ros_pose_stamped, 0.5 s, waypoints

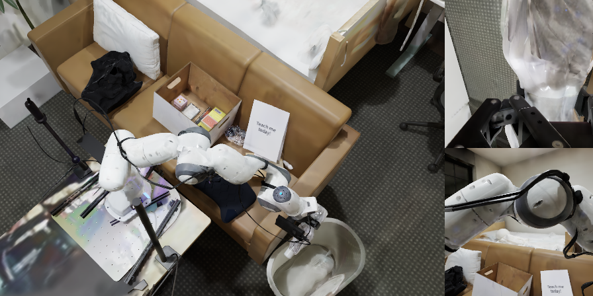R 395 -719 349, 25 -44 -86, 7 90 -43, 54. Camera -217 -725 1993, 35 30 -89, 65 -76 0
pose: {position: {x: 0.3954, y: -0.7186, z: 0.3493}, orientation: {x: 0.007, y: 0.965, z: -0.225, w: 0.131}}
gripper: {position: 0.0543}

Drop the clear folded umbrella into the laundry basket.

pose: {position: {x: 0.4258, y: -0.7913, z: 0.2694}, orientation: {x: 0.041, y: 0.933, z: -0.306, w: 0.184}}
gripper: {position: 0.0153}
